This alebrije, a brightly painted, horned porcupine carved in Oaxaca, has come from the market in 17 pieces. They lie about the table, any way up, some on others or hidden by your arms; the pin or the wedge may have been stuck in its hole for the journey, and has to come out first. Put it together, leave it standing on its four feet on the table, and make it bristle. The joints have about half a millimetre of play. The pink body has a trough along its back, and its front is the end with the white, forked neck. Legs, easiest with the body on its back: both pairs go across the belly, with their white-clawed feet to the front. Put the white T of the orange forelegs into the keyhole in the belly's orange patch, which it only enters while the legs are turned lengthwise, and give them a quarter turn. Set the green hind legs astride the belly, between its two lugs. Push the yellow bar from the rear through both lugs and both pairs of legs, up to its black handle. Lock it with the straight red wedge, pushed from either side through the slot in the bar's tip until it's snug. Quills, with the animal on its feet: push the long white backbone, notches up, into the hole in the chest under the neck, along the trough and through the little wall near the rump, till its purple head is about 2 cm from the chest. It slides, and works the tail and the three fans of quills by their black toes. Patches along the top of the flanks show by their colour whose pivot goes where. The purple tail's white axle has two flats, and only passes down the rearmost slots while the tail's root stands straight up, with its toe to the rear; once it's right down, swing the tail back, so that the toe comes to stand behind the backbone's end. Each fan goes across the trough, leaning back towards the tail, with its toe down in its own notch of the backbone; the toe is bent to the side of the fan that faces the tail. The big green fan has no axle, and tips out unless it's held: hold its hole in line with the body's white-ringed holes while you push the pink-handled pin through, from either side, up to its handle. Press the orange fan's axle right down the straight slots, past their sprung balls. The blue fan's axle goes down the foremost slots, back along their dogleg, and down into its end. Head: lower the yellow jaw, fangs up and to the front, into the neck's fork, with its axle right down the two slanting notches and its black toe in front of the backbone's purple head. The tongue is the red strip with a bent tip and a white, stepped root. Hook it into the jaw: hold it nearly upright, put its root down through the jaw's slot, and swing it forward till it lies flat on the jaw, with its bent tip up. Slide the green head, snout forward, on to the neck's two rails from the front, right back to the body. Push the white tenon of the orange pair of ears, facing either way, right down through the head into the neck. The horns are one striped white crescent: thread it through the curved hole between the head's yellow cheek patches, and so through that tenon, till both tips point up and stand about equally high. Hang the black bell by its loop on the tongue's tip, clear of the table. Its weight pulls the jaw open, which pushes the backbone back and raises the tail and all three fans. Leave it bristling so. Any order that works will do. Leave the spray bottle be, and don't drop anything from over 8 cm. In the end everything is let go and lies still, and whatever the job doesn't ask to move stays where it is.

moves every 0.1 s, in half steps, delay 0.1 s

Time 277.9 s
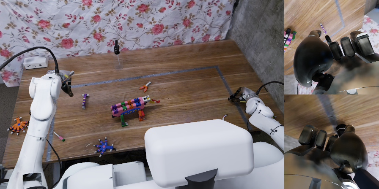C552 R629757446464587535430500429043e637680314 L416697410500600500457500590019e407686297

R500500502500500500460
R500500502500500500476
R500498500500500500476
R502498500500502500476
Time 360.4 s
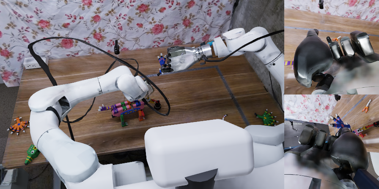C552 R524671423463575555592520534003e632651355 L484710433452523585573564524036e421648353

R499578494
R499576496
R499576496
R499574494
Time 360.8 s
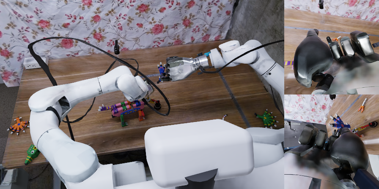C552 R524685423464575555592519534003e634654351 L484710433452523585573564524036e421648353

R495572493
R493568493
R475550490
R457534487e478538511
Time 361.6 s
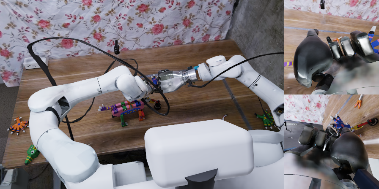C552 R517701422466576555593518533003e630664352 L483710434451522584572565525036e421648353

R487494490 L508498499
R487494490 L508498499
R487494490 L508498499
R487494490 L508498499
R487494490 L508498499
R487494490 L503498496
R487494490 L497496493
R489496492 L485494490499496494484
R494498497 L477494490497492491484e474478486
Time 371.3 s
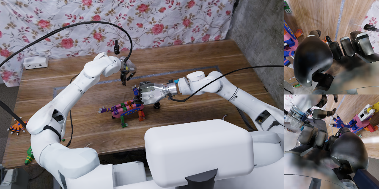C552 R495711414457574552590528535003e620677353 L477721447478598501536507593022e418664344

R507478507502502498500
R509478509
R507482507
R507484507
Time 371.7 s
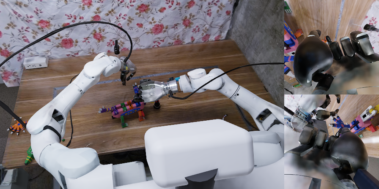C552 R495708414458574553590527534003e620676354 L477721447478598501536507593022e418664344

R505492505
R503494505
R503498505
R503498505
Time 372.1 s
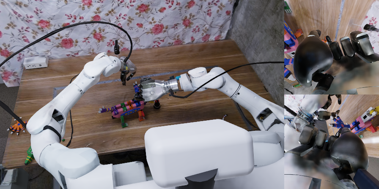C552 R496706414458574553590527534003e621675354 L477721447478598501536507593022e418664344

R504498503
R503498505
R503498505
R504498503
R504498503
R504498503
R503496505
R503496505
R502498502
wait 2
R498498500
R496498497500498502500
R495500495
R496504497500496500500
R500510500500494500500
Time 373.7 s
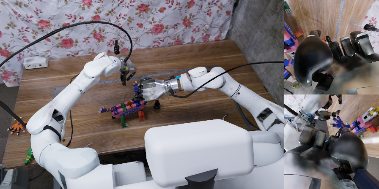C552 R496706414457573553589527535003e621675354 L477721447478598501536507593022e418664344

R503512505
R505510505500498498500
R502512502
R502514500
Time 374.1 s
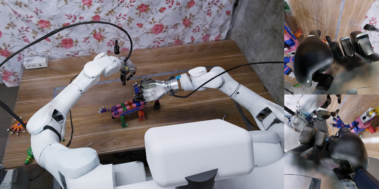C552 R496708415456573552589527538003e620675355 L477721447478598501536507593022e418664344

R500514500
R500514498
R500516498
R498514498
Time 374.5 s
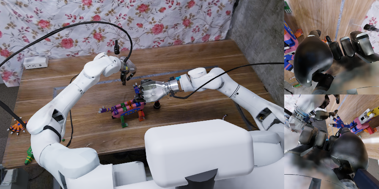C552 R496710415456573552589526538003e620675354 L477721447478598501536507593022e418664344

R500514498
R500514500
R498514498
R498512498
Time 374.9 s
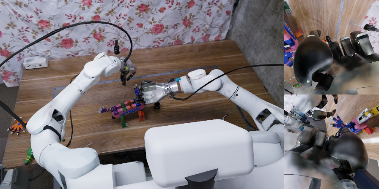C552 R496713415456573552589526538003e620676354 L477721447478598501536507593022e418664344

R498510498
R498508498
R498504498
hold
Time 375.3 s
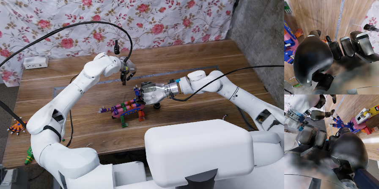C552 R496714415456573552589526538003e620676354 L477721447478598501536507593022e418664344

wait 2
R496498497
R495496495
R493492495500498502500
R493488493
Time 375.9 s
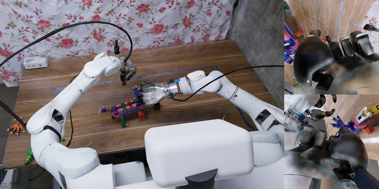C552 R496714414456573552589527538003e620677354 L477721447478598501536507593022e418664344

R496484497
R498480500
R502476502
R503478505
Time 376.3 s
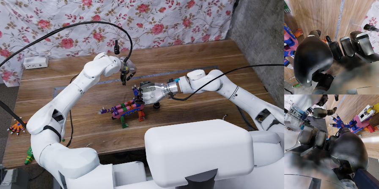C552 R495711414455573551588528538003e620676354 L477721447478598501536507593022e418664344

R505478507
R507480507
R507482507
R507486507
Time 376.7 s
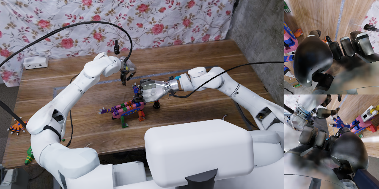C552 R495708414454573551588528539003e620675355 L477721447478598501536507593022e418664344

R505492505
R503496505
R504498503
R504498503
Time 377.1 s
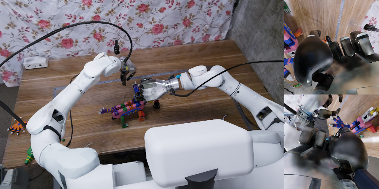C552 R496706414455573551588528539003e620674355 L477721447478598501536507593022e418664344

R504498503
R504498503
R504498503
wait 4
R496500497
R495500495
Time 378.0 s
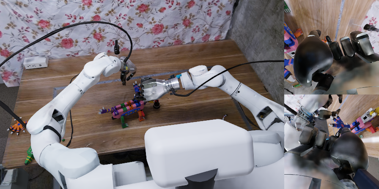C552 R496706415455573551588527538003e621674355 L477721447478598501536507593022e418664344

R495502495500498500500
R494506497500496500500
R498512500
R502516502
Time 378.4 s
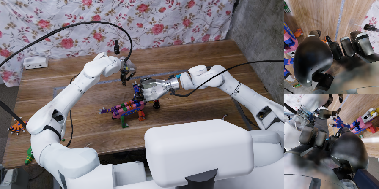C552 R496707414455573551588527540003e620674355 L477721447478598501536507593022e418664344

R502512500
R500514498
R500516498
R500516498
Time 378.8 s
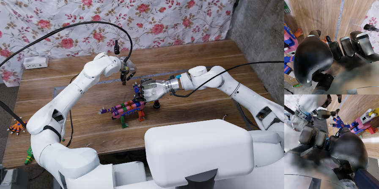C552 R496708415454573551588527540003e620675355 L477721447478598501536507593022e418664344

R500516498
R498518498
R499516496
R499514496
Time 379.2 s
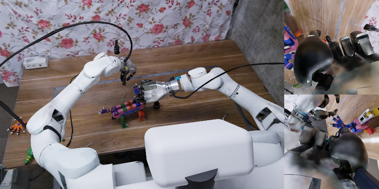C552 R496711415455573551588527540003e620675355 L477721447478598501536507593022e418664344

R498516498
R498514498
R497514495
R497512495
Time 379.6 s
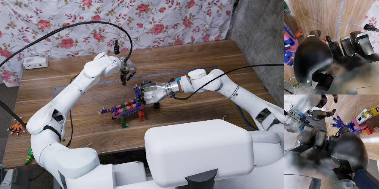C552 R497713415455573551588527540003e620676354 L477721447478598501536507593022e418664344

R497510495
R497506495
R496502497
R496502497
